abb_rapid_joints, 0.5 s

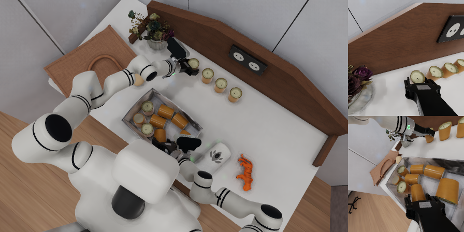R joints 39 107 10 90 1 -26 -86, 200 99 45, 19 66 -72, 50 -70 -51, 61. L joints -40 -107 109 43 -44 -25 0, 551 194 47, 65 -19 -74, -27 -96 0, 59. Camera 76 -66 1118, 22 17 -96, 59 -81 -1
T_ROB_R: MoveAbsJ [39.0,107.4,9.9,90.0,1.2,-26.3,-86.2], vmax, fine, tool0;
T_ROB_R: g_MoveTo 60.8;
T_ROB_L: MoveAbsJ [-40.4,-106.8,109.4,42.8,-44.1,-25.2,0.4], vmax, fine, tool0;
T_ROB_L: g_MoveTo 59.5;

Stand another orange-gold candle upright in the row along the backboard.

T_ROB_R: MoveAbsJ [39.8,110.3,10.1,84.8,0.8,-24.4,-85.9], vmax, fine, tool0;
T_ROB_R: g_MoveTo 61.5;
T_ROB_L: g_MoveTo 60.6;
